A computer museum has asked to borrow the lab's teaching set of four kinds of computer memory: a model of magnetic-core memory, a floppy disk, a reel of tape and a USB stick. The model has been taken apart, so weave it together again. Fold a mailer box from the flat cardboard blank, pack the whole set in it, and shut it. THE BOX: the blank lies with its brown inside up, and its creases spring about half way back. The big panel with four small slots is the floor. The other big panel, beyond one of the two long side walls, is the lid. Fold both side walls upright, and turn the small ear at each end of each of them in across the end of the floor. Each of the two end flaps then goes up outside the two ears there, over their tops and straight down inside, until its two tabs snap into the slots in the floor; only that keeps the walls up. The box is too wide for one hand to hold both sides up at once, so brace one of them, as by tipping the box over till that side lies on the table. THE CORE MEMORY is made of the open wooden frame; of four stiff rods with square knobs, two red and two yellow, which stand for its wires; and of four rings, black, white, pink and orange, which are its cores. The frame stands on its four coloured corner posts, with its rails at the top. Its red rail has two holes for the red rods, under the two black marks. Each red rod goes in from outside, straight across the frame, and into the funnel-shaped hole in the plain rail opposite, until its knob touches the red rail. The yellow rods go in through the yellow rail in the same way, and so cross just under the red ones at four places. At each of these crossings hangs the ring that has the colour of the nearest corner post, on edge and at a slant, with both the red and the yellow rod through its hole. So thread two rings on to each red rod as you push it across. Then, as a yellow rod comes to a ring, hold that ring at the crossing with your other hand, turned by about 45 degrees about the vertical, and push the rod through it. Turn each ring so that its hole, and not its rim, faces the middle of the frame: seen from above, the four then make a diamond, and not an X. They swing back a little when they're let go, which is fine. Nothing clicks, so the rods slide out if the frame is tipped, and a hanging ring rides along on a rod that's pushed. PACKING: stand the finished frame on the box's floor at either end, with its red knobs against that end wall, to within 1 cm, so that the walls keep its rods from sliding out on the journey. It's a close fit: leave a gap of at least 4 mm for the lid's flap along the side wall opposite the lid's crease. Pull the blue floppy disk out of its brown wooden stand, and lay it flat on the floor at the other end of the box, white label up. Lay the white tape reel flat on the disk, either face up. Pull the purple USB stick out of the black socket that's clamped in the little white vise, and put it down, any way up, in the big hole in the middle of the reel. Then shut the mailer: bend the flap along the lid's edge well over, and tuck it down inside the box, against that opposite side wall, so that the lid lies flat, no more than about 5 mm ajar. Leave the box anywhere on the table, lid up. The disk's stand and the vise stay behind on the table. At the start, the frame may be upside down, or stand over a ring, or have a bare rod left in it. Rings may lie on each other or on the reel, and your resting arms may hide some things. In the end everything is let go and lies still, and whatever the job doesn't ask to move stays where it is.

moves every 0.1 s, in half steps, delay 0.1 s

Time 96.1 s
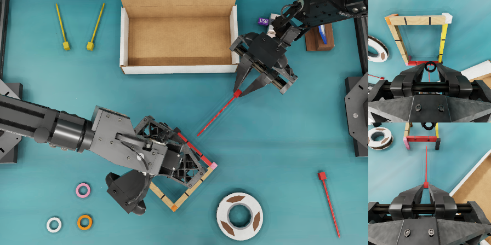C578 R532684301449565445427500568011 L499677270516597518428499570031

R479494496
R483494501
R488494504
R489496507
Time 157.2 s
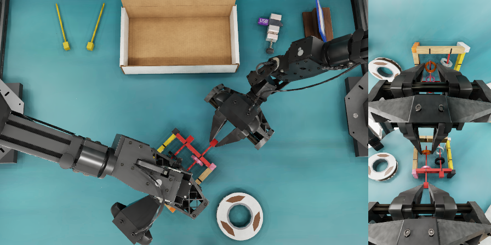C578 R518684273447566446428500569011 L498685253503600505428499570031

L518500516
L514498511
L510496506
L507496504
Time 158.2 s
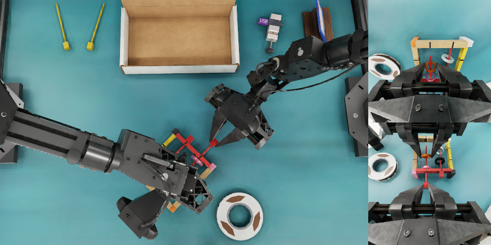C578 R518684273447566446428500569011 L500686255504600505428499570031

hold
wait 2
L500500500500500500514
L500500500500500500506
L500500500
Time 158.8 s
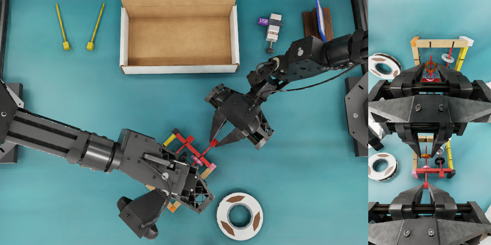C578 R518684273447566446428500569011 L500685255504600505428499570035

hold
hold
hold
L494472494496500502500
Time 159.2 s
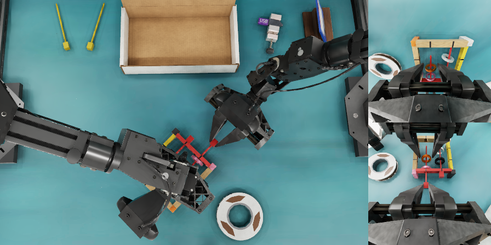C578 R518684273447566446428500569011 L500685255504600505428499570036

L487442487493500507500
L490444486492500505500
L477460473485500512500
L463480458475500520500
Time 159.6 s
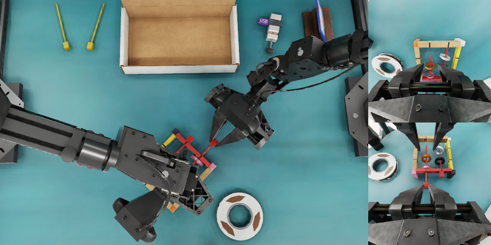C578 R518684273447566446428500569011 L498680253499600501429498570036

L451486447470500526500
L448486443467500529500
L452496448471500527500
L460506455475498524500
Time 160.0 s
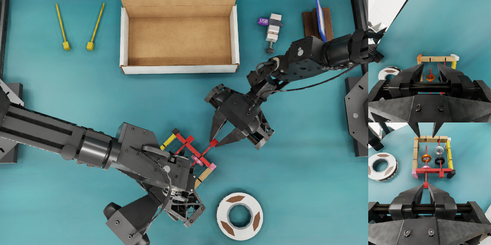C578 R518684273447566446428500569011 L490678245483597484429499571036

L478528474486498515500
L491542492493498507500
L494534501
L492520502
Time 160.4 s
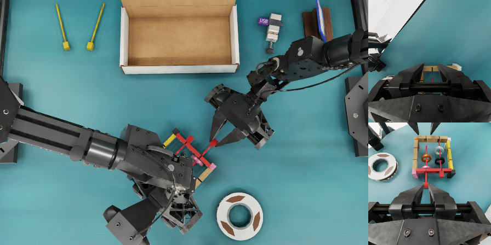C578 R518684273447566446428500569011 L488681241477594476429501570036

R499502497 L490510501
L490510501
R497500498 L490510501
R496502495 L490508501
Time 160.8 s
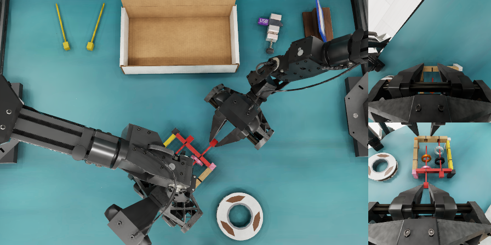C578 R517684273447566446428500570011 L488682241477594476429501570036

R492502490 L493508500
R486500484 L494504501
R481500481 L497504501
R481500481
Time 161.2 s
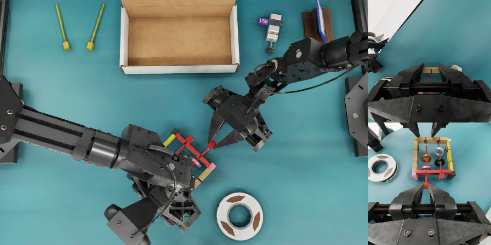C578 R516684272447566446428500570011 L487683241476594476428500570036

R484500480
R485502483
R486502484
R485502486
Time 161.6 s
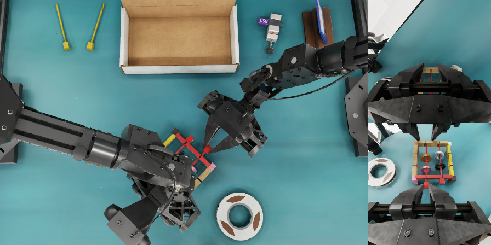C578 R514684269447566446428500570011 L487683241476594476428500570036

R488502485
R488500485
R492500490
R494502494
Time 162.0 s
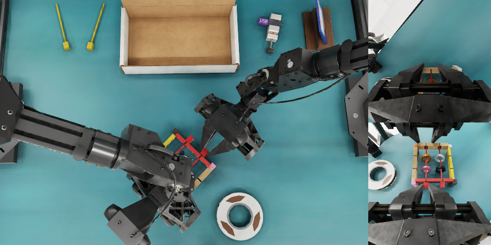C578 R512684267447566446428499570011 L487683241476594476428500570036

R495502497
R495502497
R495502497
R495500497
R495500497
R498502496
R495502497
R498502496
R498502496
R495500497
R498502496
R498502496500500500516 L493472503498494499500
R496502495500500500516 L488442504497486498500
R496500495500500500513 L484438518493470496500
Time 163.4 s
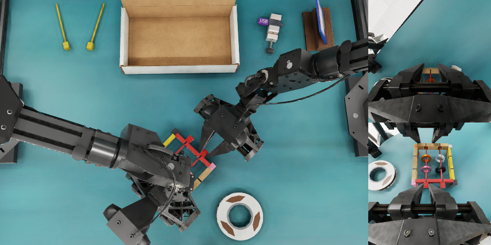C578 R512684267447566446428500570019 L486682241476594475427499569036

R497498498 L485446524488460492500
R497498501 L485464531488454492500
L487470532487452494500
L485474531487452494500
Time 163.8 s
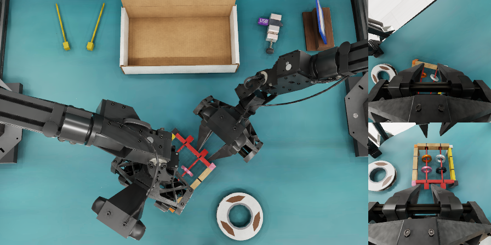C578 R512684267448566446428500569026 L484675246485593467414504550036

L485476531488452492500
L485480531488452492500
L485480531487454494500
L485484531489454495500
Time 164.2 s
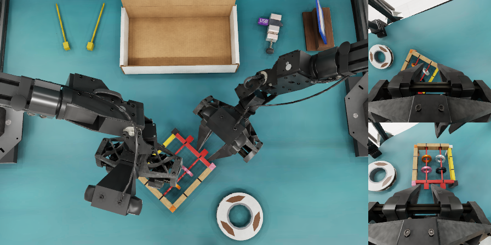C578 R512684267447566446428500570026 L481673252499591459403509523036

L485486531489452495500
R498468503504500498500 L485488531489452495500
R499440509509500494500 L485490531489452495500
R496442507509498496500 L492492521492468497500
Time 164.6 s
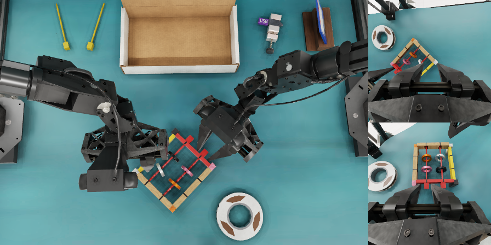C578 R512683267449568447429502570026 L478671259513588455401512495036

R483464501520496491500 L492494521492468497500
R472486496529496480500 L488496526492462497500
R462488493534494476500 L486496534492454495500
R461494494537492476500 L485496535490452496500
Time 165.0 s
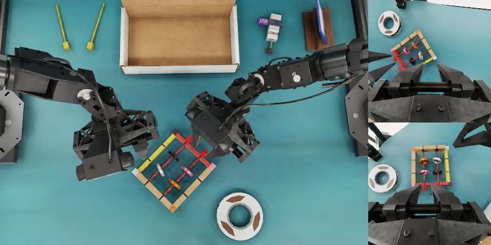C578 R509677267457578454430503571026 L476671263525586456405513473036

R462498497538492474500 L485498535489452495500
R461498499539492473500 L485498535489452495500
R461498499537492471500 L486498536489452495500
R459496498536494473500 L485500538490452496500
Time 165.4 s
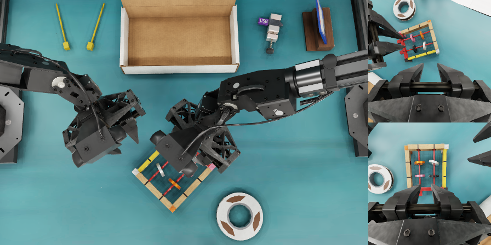C578 R503678266475592471429503570026 L473670270539583461417514446036

R465494499530496479500 L484500540492452495500
R471494501524496484500 L483500539490452494500
R478492500518496490500 L483502539490452494500
R480490502514498492500 L484502540490452494500
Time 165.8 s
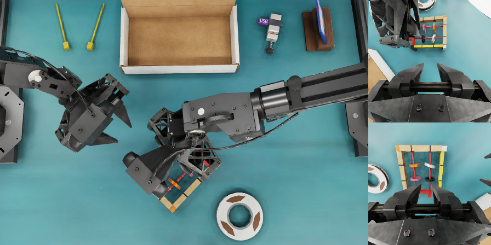C578 R498679265490599486428502569026 L471669277552580470436514424036

R484490499509498496500 L483502541490452494500
R487490499507500497500 L483502541490452494500
R488490500 L482504543490452494500
R488488500503500502500 L482504543490454494500
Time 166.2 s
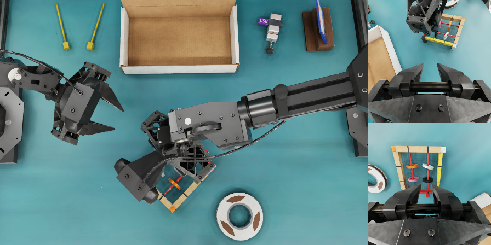C578 R497679266495600492427502569026 L468669285563576482461511409036

R491490499 L481506545490454494500
R491490499 L480508546490452494500
R492490497 L480506546491452492500
R492488497 L480506546491454492500
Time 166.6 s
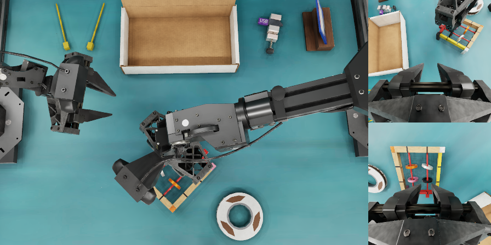C578 R496679266495600493428502569026 L465669291569572495485508401036

R494490498 L477506547491454492500
R496492500 L477508547490454494500
R497494501 L476506549490452494500
R497494501 L478506550491452492500
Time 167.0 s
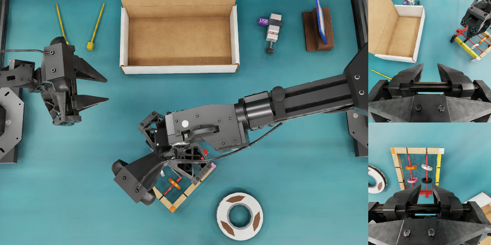C578 R496679265494600493427501569026 L461669301573567513516502401036

R498494499 L476508549490452494500
R499494502 L476508549492452495500
R500494500 L474512548492454495500
R499496502 L476512546492454495500
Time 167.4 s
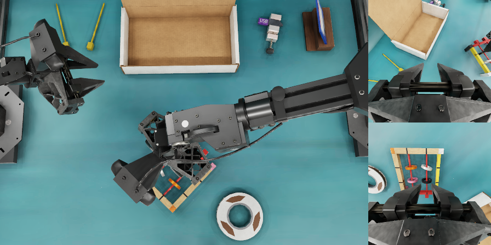C578 R496679265494600493427500569026 L457669310570564531545495411036

R499496502 L476516546494456498500
R500494500 L476522546494456501500
L476526546493454503500
L478526543496454502500
